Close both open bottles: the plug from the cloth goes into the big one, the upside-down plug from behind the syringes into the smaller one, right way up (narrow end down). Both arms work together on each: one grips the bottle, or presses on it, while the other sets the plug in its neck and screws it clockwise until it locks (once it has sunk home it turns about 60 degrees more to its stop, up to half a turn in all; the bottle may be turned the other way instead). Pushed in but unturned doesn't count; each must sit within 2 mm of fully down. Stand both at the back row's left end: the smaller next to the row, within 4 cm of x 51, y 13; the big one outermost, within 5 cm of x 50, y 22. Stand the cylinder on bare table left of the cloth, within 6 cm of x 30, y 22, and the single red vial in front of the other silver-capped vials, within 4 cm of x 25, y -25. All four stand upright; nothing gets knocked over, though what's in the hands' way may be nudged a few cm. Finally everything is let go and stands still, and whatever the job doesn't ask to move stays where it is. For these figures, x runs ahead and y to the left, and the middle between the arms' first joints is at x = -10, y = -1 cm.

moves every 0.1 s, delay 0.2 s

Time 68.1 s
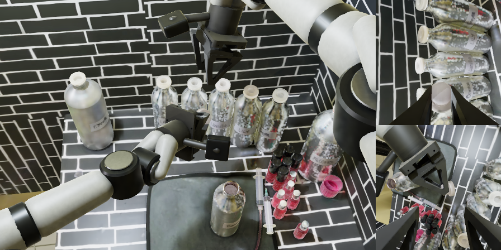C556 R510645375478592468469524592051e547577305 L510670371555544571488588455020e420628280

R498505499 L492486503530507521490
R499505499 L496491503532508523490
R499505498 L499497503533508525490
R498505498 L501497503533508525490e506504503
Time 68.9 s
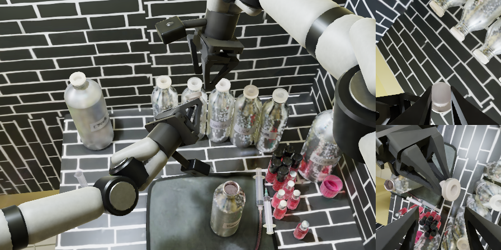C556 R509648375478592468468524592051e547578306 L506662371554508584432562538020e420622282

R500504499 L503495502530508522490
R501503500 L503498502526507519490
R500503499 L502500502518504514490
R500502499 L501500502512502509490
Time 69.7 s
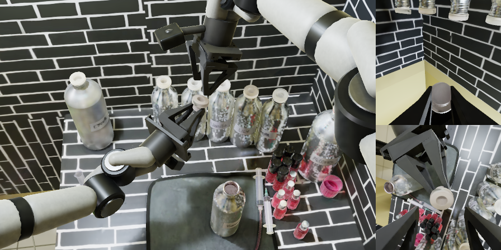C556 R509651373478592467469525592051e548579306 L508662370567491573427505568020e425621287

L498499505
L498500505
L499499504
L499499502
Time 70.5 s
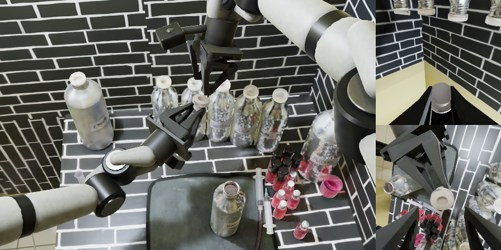C556 R508650373477592468469525592051e547579306 L508661371566491574426504567020e426620288

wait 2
R501503500
R501506500
R501511499
R500515497500500501500
R499518495
R498516494
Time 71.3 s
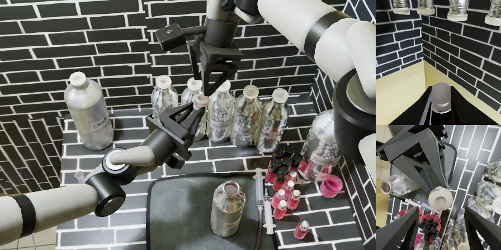C556 R509653374477592470469523592051e548579306 L508661371566491574426504567020e426620288

R499510496
R500507497
R501505498
R501504498
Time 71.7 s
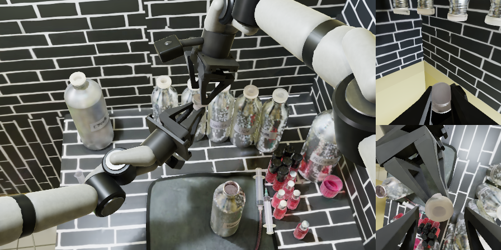C556 R507657373477592469468523592051e548581306 L508661371566491574426504567020e426620288

R502503498499501500469
R501502498499500500469
R502502498499500500481
R502502499
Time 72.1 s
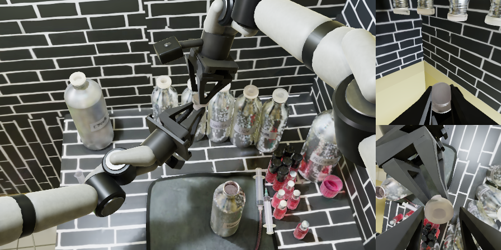C556 R507657372477592469468523592020e548581306 L508661371566491574426504567020e426620288

R501502499
hold
hold
hold
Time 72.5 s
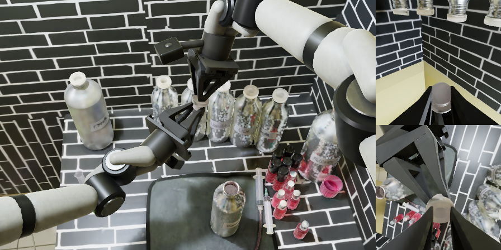C556 R507658372476592469468523592019e549581306 L508662371566491574426504567020e426620288

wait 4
R500500500500500500528
R500500500500500500528
R499500500500500500517
hold
R500498501
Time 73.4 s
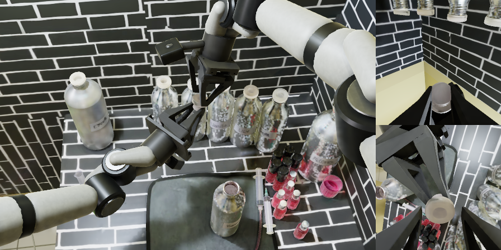C556 R507658372476592468468524592046e549581306 L508661371566491574426504567020e426620288

R500498501
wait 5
R501501499
R501502499
R501503498
R502503499
R502502499500501500474
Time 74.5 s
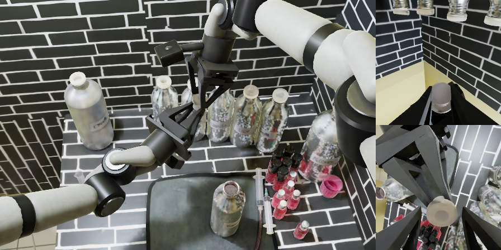C556 R507659371477592468468524592046e549582306 L508661371566491574426504567020e426620288

R501501500500501500474
R501501500500500500485
R500501500500500500489
R500500500500500500489
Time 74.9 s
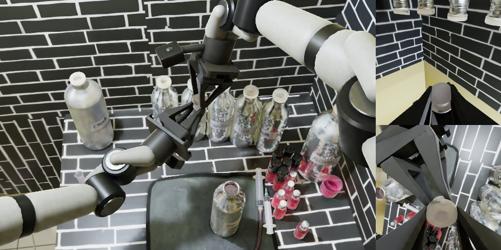C556 R508659371476592468469524592033e550582306 L508661371566490574426504567020e426620288

R500500500500500500489
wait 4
L500500500500500500526
L500500500500500500526
L500500500500500500520
hold
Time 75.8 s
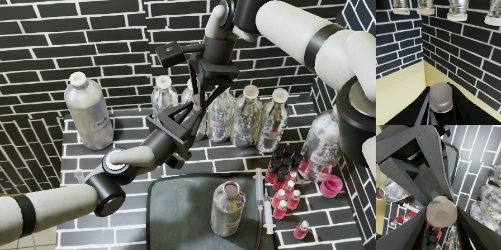C556 R508659371477592468469524592033e550581306 L508661371566490574426504567041e426620288

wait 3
R501497501 L499501499
R501495502 L498501497
R503489503 L496503494
R503484505501499500490 L492506491e502488503
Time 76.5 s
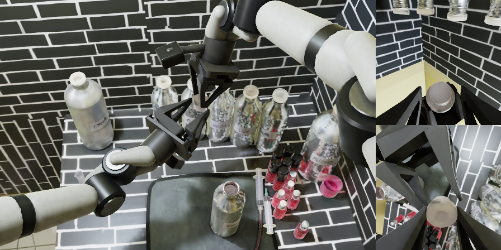C556 R508659371477592468468524592033e549581306 L508661371566490574426504567043e426620288

R505482504503495500490 L491507489496499496500e502488503
R505484500504492499490 L491507491492499494500
R508490495507487498490 L492500493487498486500
R508496489509483497490 L493503490481498481500
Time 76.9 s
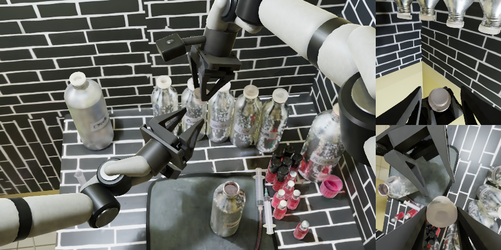C556 R509653372477592469464522591033e551579305 L504664368564492577424512564043e425618287

R507500486510480497490 L494507490475496475500
R508500486511479497490 L495508491472496472500
R508500485511478497490 L496507491471496470500
R507501485511478497490 L495506491471496471500
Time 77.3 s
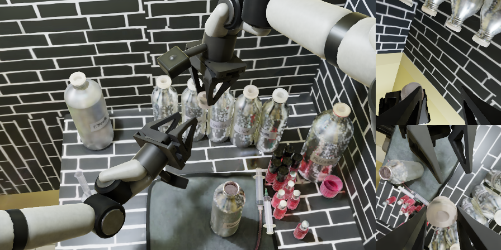C556 R511653366487596476441512580033e556573302 L501665366557496582433555549043e422620283

R507501485511479497490 L495506491471496471500
R506501485511479497490 L494505492471496471500e485516477
R506501485511478497490 L494506491471495470500e486518475
R506501485510477498490 L494511489470495471500
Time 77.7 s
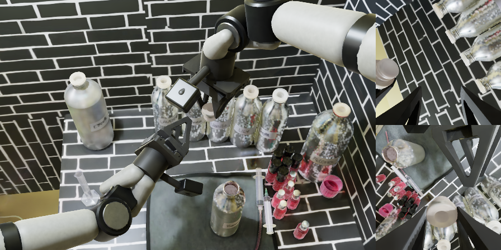C556 R513655360496599488420504559033e560567298 L499665364553506585463592516043e417623277

R506502485507477499490 L495514487469496471500
R507503485505477499490e499490492 L495505492471495470500e491513479
R507505486503477499490e498494495 L495503491474495471500e491515477
R506505486502476499490 L497514483473497473500
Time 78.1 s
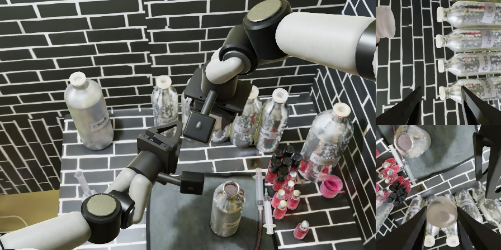C556 R515656353499600498405499531033e561563294 L497667362552519584506597475043e413628269

R503506485500475500490 L498522474475499475500
R504507484500475500490 L496516475480498476500
R504506486500476500490 L496517469484499478540e493509475
R503507485499476500490 L497522462486500479540e494511472
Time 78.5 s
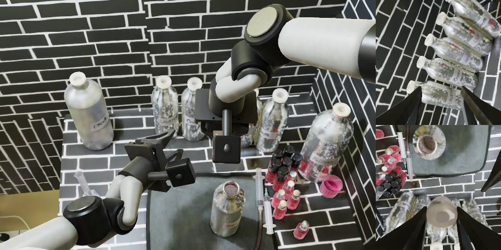C556 R518658348501600500400501497033e562562293 L496673355558525577540574446043e411631262

R503507485500476501490 L499527457486500480528
R504507484500475501490 L499527458486500480509
R505507484499476500490 L503523463487500479500
R505507486499476500490 L506524464487500480500e505518476
